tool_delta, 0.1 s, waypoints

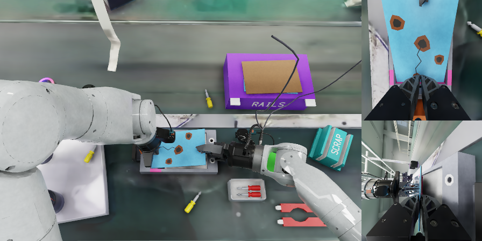R 63 792 232, -93 28 26, 29 96 -1, 3. L -72 818 243, 14 99 0, 0 0 -100, 0. Camera 859, 1 92 38, 100 -1 0

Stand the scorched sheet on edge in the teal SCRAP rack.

R505472456500500499497 L498501453501500500500
